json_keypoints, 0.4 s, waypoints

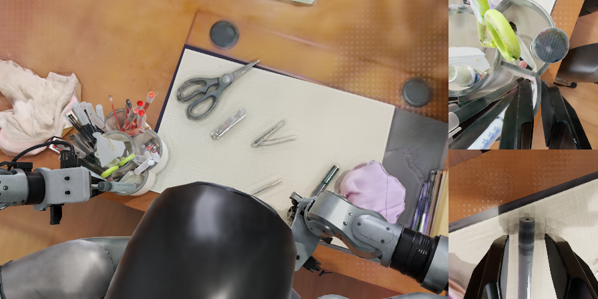R 129 -125 22, -11 4 -99, 31 95 0, 28. L 68 231 81, 26 -56 -79, -92 -38 -4, 7. Camera 103 15 705, 16 5 -99, 33 -94 0
{"right": {"points": [142.6, -129.8, 141.1, 121.9, -148.2, 21.9, 136.8, -102.6, 21.9]}, "left": {"points": [36.2, 297.6, 176.1, 55.1, 225.7, 80.9, 80.3, 236.1, 81.9]}}

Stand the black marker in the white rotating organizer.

{"right": {"points": [142.5, -130.1, 133.4, 124.7, -150.4, 14.0, 139.9, -105.3, 13.6]}, "left": {"points": [36.2, 297.6, 176.1, 56.0, 226.1, 80.9, 79.7, 235.9, 81.9]}}
